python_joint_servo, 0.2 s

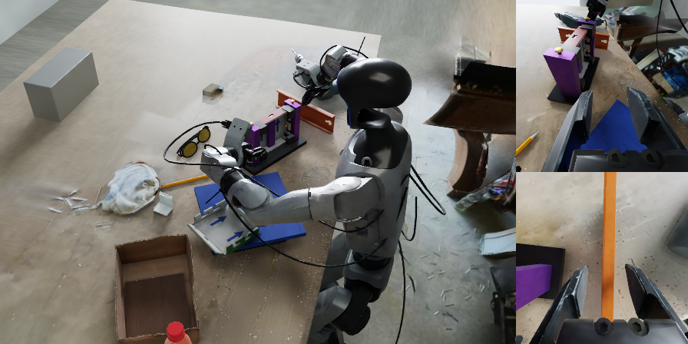R joints -42 -80 32 47 68 56 23, 276 -447 85, 44 -14 -88, -31 -95 0, 42. L joints -78 30 -62 34 -53 12 -69, 302 -79 155, -26 -89 -37, -96 25 9, 36. Camera -112 938 1047, 28 -70 -66, -93 -38 0
right.servo_j([-0.735, -1.404, 0.560, 0.812, 1.181, 0.985, 0.409])
right.gripper.move(0.042)
left.servo_j([-1.367, 0.521, -1.083, 0.602, -0.932, 0.203, -1.209])
left.gripper.move(0.036)

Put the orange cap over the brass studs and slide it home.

right.servo_j([-0.728, -1.418, 0.542, 0.823, 1.204, 0.984, 0.407])
